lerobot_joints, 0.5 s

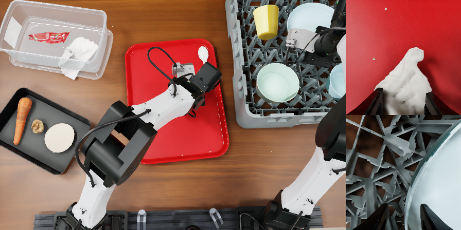R joints -18 121 103 -51 1 -90, 468 -405 116, 31 -11 -94, 89 -32 33, 32. L joints -41 125 84 -33 -17 -46, 377 -22 18, 39 4 -92, 10 -99 0, 38. Camera 43 32 891, 30 -2 -95, -3 -100 1
{"right_j1.pos": -18.0, "right_j2.pos": 121.4, "right_j3.pos": 103.1, "right_j4.pos": -51.4, "right_j5.pos": 0.6, "right_j6.pos": -89.7, "right_grip.pos": 34, "left_j1.pos": -41.4, "left_j2.pos": 125.3, "left_j3.pos": 84.5, "left_j4.pos": -32.9, "left_j5.pos": -17.3, "left_j6.pos": -45.7, "left_grip.pos": 41}

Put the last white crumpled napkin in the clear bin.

{"right_j1.pos": -18.2, "right_j2.pos": 114.7, "right_j3.pos": 102.9, "right_j4.pos": -51.3, "right_j5.pos": 0.2, "right_j6.pos": -89.7, "right_grip.pos": 34, "left_j1.pos": -41.5, "left_j2.pos": 120.3, "left_j3.pos": 82.9, "left_j4.pos": -32.0, "left_j5.pos": -15.2, "left_j6.pos": -45.4, "left_grip.pos": 38}
